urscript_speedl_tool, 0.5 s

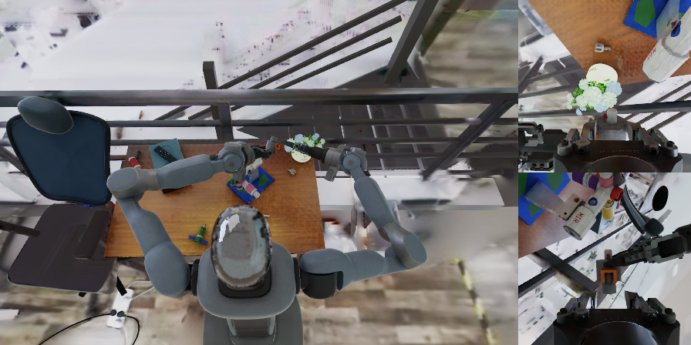R 109 1055 715, -84 24 49, -44 -82 -36, 39. L 47 1090 710, 49 65 58, -85 23 47, 42. Camera 1370, 0 88 48, 100 0 0

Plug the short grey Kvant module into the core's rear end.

speedl(in_tool([-0.002, -0.003, 0.027, 0.00, -0.01, -0.04]), a=5) # right
rq_move(161) # right
speedl(in_tool([0.000, 0.000, 0.000, 0.00, 0.00, 0.00]), a=5) # left
rq_move(255) # left
